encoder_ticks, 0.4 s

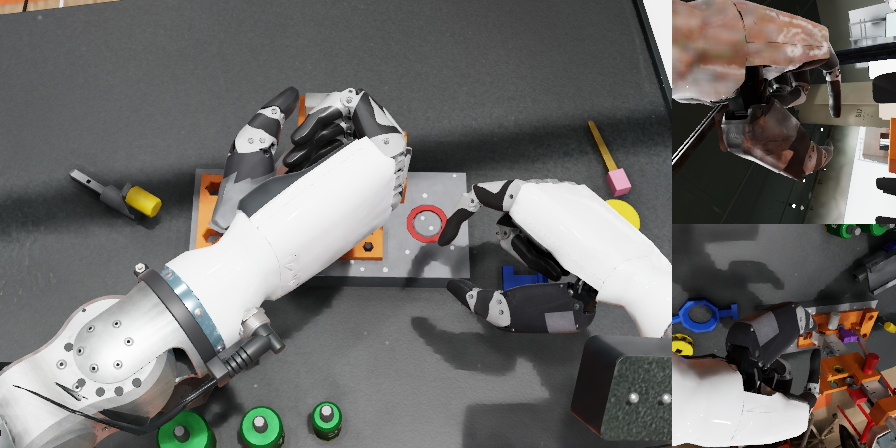R joints -6 -24 -4 -10 -25 -7 35, 315 -74 146, 14 75 -64, 96 5 27, 25, tips 11 85 182, 0 125 182, -11 82 116, -28 85 117, -46 87 119. L joints -79 62 -98 -14 96 29 0, 392 1 254, 97 -15 -19, 16 99 1, 34, tips 6 -77 185, -4 -129 181, -16 -83 118, -33 -83 117, -51 -87 118. Camera 94 36 769, 39 -5 -92, -14 -99 0
1980,1779,2001,1940,1764,1970,2449,25,11,85,182,0,125,182,-11,82,116,-28,85,117,-46,87,119,1149,2757,929,1886,3145,2378,2049,34,6,-77,185,-4,-129,181,-16,-83,118,-33,-83,117,-51,-87,118

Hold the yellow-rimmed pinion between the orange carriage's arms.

1955,1690,2018,1898,1634,1992,2467,43,11,80,184,0,130,183,-11,82,116,-28,85,117,-46,87,119,1124,2755,892,1886,3135,2401,2044,41,6,-78,185,-4,-129,181,-16,-83,118,-33,-83,117,-51,-87,118
